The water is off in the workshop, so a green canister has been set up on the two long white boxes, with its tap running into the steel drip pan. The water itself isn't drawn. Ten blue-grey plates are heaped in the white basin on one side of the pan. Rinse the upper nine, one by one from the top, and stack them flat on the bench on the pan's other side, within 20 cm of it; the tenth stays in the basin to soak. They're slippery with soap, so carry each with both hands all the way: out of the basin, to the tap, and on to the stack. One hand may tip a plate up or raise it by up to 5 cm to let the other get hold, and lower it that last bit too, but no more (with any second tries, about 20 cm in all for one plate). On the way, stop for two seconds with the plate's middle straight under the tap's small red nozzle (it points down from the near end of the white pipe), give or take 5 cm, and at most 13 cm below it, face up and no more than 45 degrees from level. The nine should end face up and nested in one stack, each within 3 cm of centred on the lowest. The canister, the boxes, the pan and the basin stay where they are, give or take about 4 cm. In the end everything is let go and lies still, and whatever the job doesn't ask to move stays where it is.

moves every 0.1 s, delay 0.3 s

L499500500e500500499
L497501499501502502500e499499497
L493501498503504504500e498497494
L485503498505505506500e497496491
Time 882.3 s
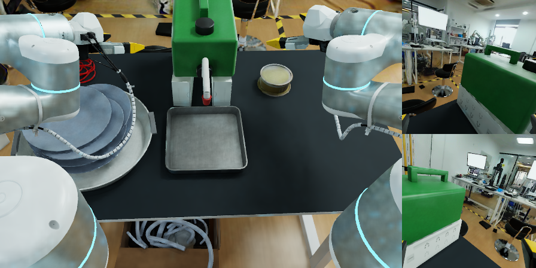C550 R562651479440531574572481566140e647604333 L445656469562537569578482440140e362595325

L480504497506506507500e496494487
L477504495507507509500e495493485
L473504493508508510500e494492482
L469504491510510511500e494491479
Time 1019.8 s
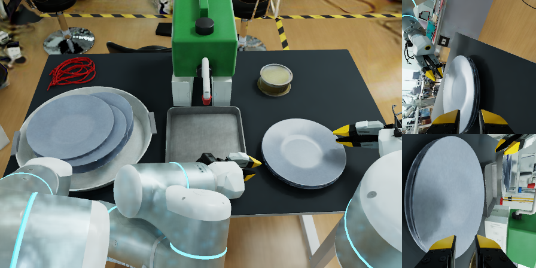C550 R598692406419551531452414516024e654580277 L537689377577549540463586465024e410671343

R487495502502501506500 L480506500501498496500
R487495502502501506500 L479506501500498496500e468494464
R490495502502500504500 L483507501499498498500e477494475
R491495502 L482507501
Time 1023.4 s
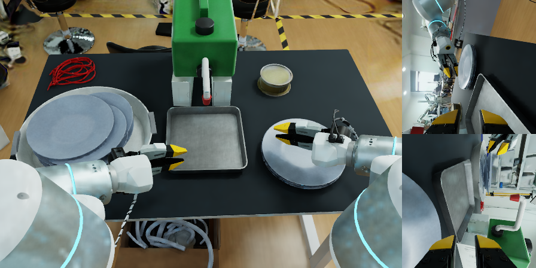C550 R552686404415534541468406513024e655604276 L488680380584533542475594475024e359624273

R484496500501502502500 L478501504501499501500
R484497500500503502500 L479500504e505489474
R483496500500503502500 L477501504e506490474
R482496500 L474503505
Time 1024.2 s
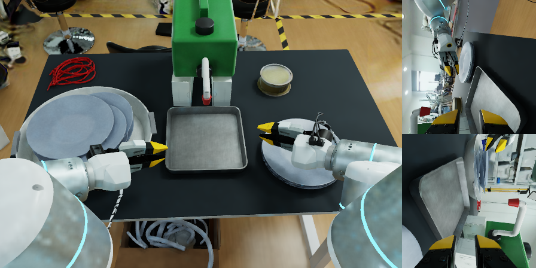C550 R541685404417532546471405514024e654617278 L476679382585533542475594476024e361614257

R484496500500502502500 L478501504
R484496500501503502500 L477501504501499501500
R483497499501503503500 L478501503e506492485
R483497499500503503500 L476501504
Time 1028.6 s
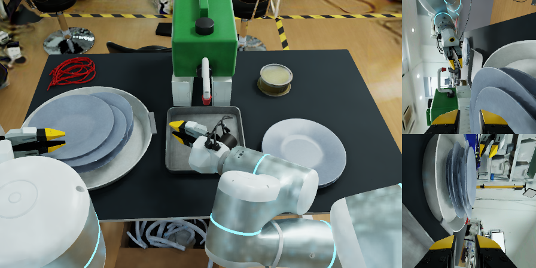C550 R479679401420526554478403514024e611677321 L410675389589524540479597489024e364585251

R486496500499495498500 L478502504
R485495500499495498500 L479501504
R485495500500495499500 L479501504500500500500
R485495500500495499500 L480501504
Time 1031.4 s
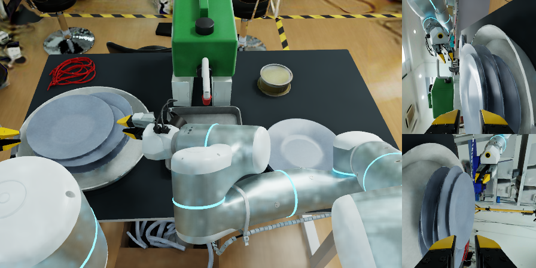C550 R446675399412534534468406512024e590664358 L376682396589522539479597491024e358593265

R496500502 L493503502
R496499502 L494502502
R496499502 L494502502
R496500501 L494502502
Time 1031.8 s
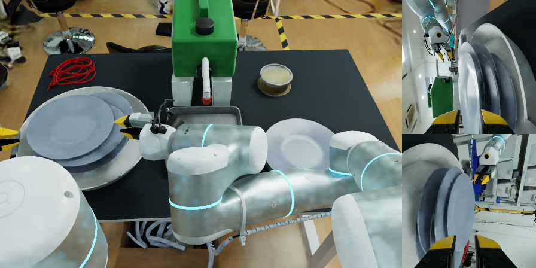C550 R444674399412534534468406512024e588665359 L375683396589523539479597491024e358594267

R496500502 L493503502
R496500502 L493503502
R496499502 L494503502
R496499501 L494503502
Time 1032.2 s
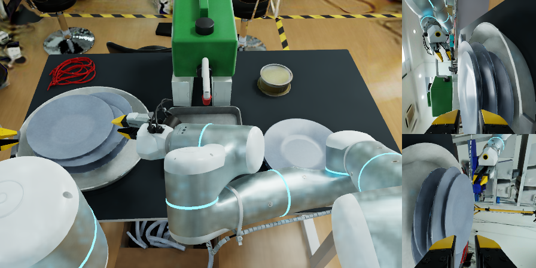C550 R443674399412534534468406512024e586665359 L374683397589523539479597491024e357595267

R497500501 L495502501
R499500502 L495501501
R500500502 L496501500
R500500502 L497501500
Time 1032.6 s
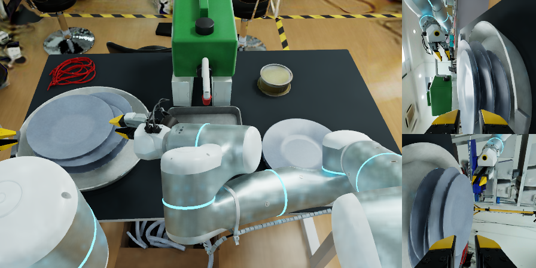C550 R441674399412534534468406512024e584665360 L373684398589522539479597491024e357596269

R500500502 L498500500
L498500500
L498500500
L498500500
L498500500
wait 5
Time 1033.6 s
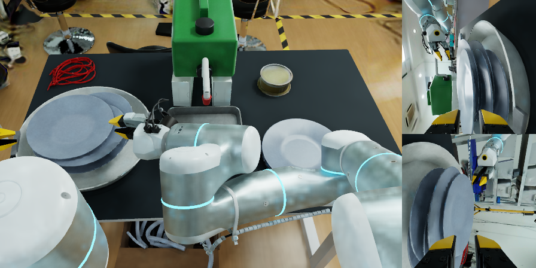C550 R441674399412535534468406512024e584665360 L372685398589522540479597491024e357596269

L504502502
L509503504
L513503505
L515503505501501499500
L514503505
L512502505
L510501505
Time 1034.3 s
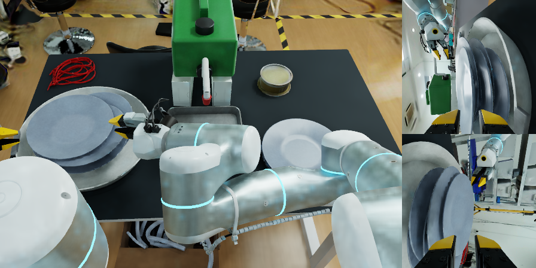C550 R441674399412534534468406512024e584665360 L374686399589523540479597491024e357596269

L509501504
L509501504
L509500504
L508500504
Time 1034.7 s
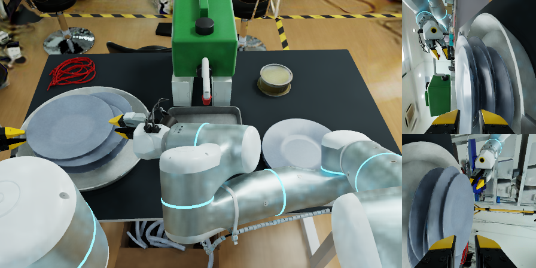C550 R441674399412534534468406512024e584665360 L377687400589522540479597491024e357597270

L507500504
L507500503
L507500503
L506500503
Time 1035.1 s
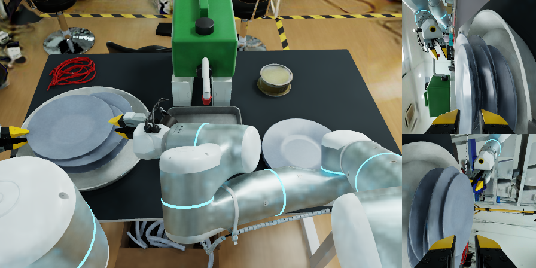C550 R441674399412534534468406512024e584665360 L379687401589522540479597492024e357597270

L506500503
L506500503
L505499503
L505499503
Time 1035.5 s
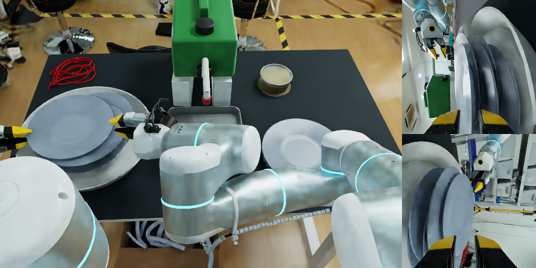C550 R441674399412534534468406512024e584665360 L381688402589522540479597492024e357598270

L505500503
L506500503
L507500503
L507500503
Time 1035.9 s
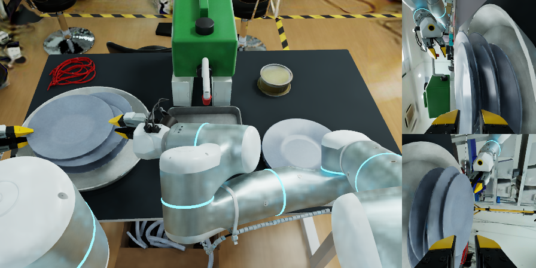C550 R441674399412534534468406512024e584665360 L382688403589522540479597492024e357598270

L505499502
L503499502
L502499501
L502499501
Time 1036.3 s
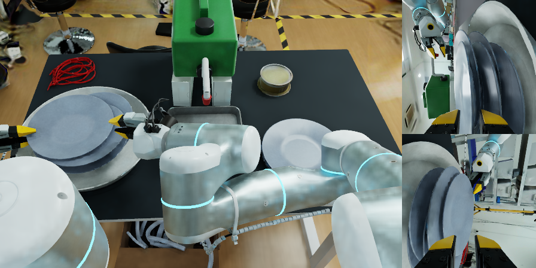C550 R441674399412534534468406512024e584665360 L383688403589522540479597492024e357598270

L502499501
L502499501
L501499501
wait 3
R500500500500500500505 L500499500501500499476
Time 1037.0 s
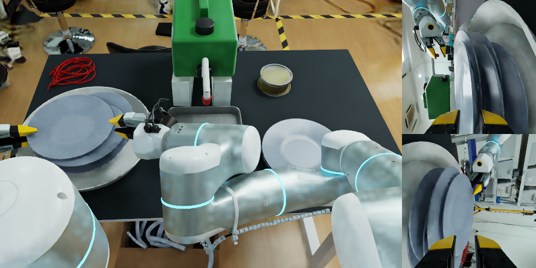C550 R441674399412534534468406512024e584665360 L384688404589522539479598492024e357599271

R500500500500500500505 L500499500501500499476
L500500500500500500489
L499498500
R498501501 L499492500
R495503502 L499486500
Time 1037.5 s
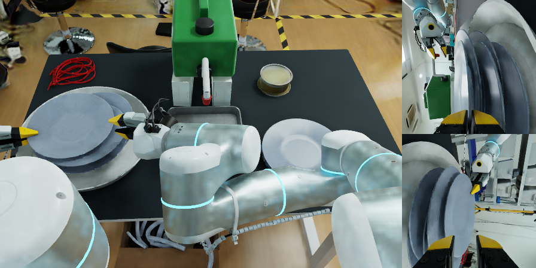C550 R441674399412534534468406512029e584665360 L384688404589521539480598492004e357599271

R494504502 L499483500
R493506501 L499482501
R493505501 L499482500
R494505501 L499483500500500501497
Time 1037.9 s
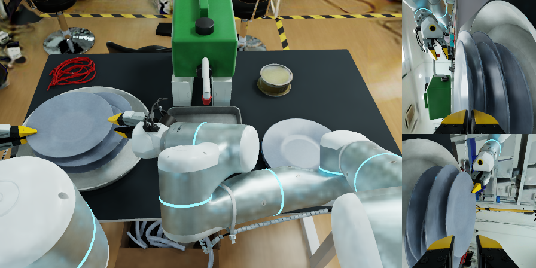C550 R440674400413534534468406513029e583666360 L384686404589522539480598492004e357597270

R496503500 L499488500
R494504501 L500493500
R492504501 L500497500
R491504502 L500498500
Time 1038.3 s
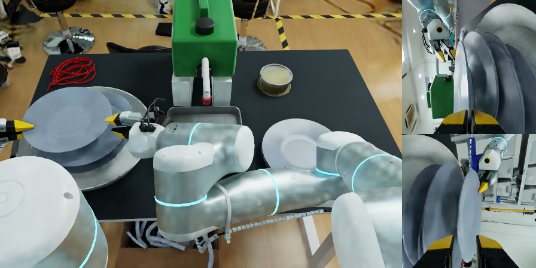C550 R438676401413534534468406513029e581667360 L384681404589523539479597491004e357594269

R492504501 L499498500
R493504501 L499498500
R494504501
R494504501
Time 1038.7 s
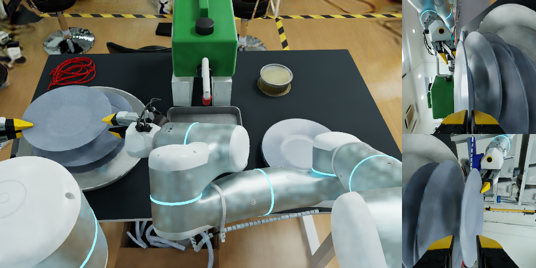C550 R436677402413534534468406513029e579667360 L384680404589523539479597492004e357593269

R494503500
R495503500
R495503500
R495503500
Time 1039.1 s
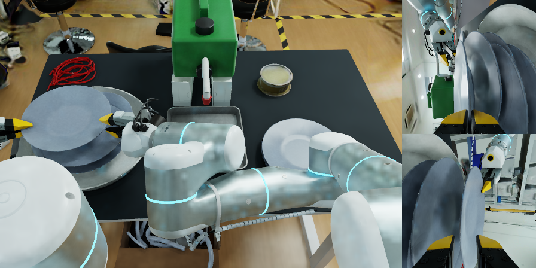C550 R433678403413534534468406513029e576668360 L384680403589523539479597492004e357593268

R495502500
R496503500
R496503500
R496503499
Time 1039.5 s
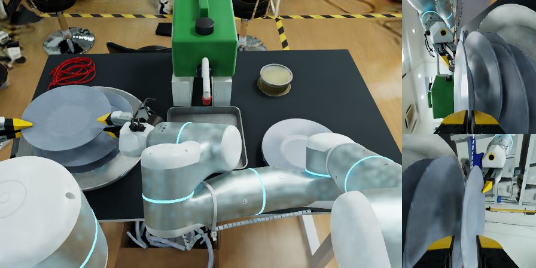C550 R432678403413534534468406513029e575668360 L384680404589523539479597492004e357593268

R495503499
R495503500
R495503500
R496502500
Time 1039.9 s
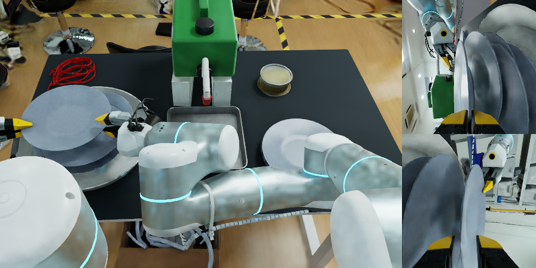C550 R430679404413534534468406513029e574668360 L384680404589523539479597492004e357593268

R497502499
R499501498
R499501498
R499501498
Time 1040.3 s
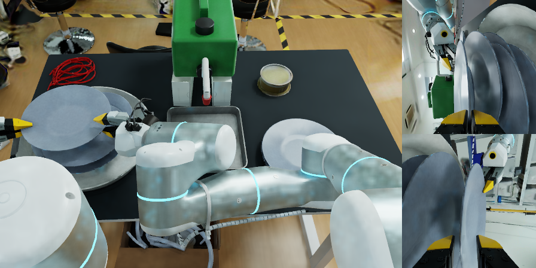C550 R429679405413534534468406513029e573669360 L384680404589523539479597492004e357593268

R499501498
R499501498
R499501498
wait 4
R500500500500500500472
R500499500500500500472 L500500500
R500499500500500500484 L500499500
hold
R506500500 L507499500
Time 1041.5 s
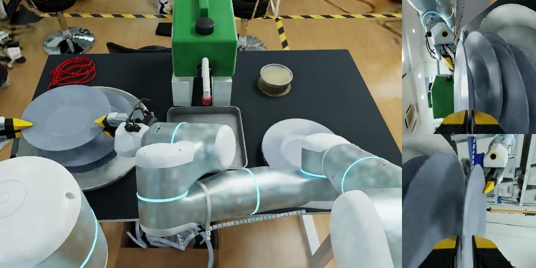C550 R428680404412534534468406512011e573669360 L384679404589523539479597492003e357593268

R512500500 L513499500
R516500499 L517499500
R516499499 L517499499
R516500499 L517499499
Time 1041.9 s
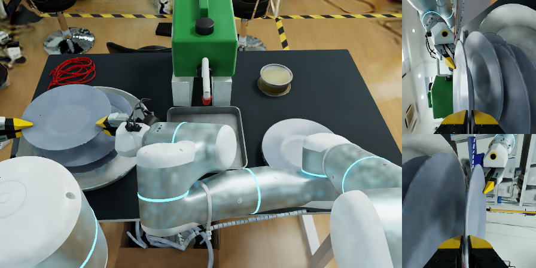C550 R430679404412534534468406512005e574668360 L385679404589523539479597492003e357592268

R516500499 L517500499
R516500499 L517500500
R516500499 L517500499
R516500499 L517499499
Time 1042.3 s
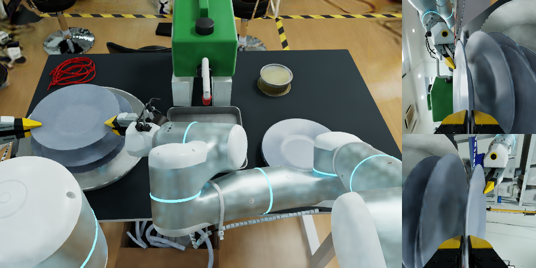C550 R436679404413535534467406512005e580667360 L391679404589523539479597492003e358592266

R516500499 L516499499
R515500499 L517499499
R516500499 L517500499
R516500499 L517500499
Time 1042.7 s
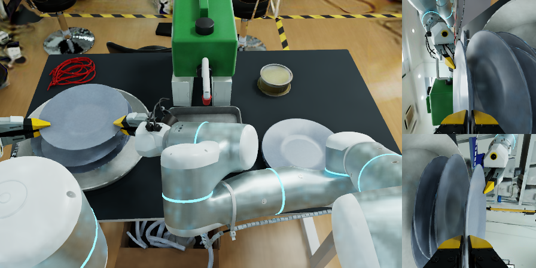C550 R442679404412534534468406512005e587665359 L397679404589523539479597492003e358592265

R516500498 L517500499499500499497
R516500498 L517500498
R516501499 L517500498
R516501499 L517500499
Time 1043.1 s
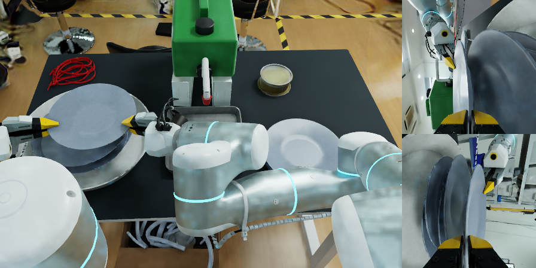C550 R447679404412534534468406511005e593664357 L403679404589523539479597492003e358592264

R517501499 L518500499
R517501499 L518501499
R517501499 L518501498
R517501499 L517500498
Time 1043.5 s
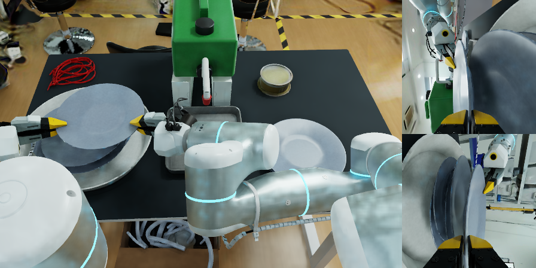C550 R453678404412534534468406512005e600662355 L408678404589523539479597491003e359592264

R517500499 L517500498
R517500499 L518500499
R517501499499500500496 L518501499
R516501500 L517501499
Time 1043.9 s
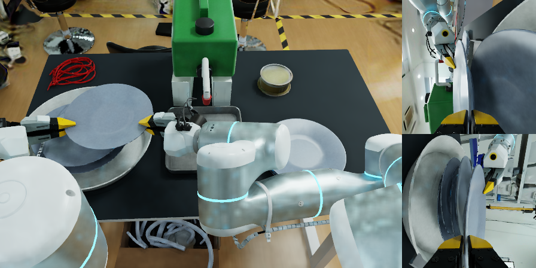C550 R459678404412534534468406512005e606659352 L414678403589523539479597491003e359593263

R516501499 L517501498
R517501499 L518500498
R517501499499500501496 L518500498
R517500500 L518500498
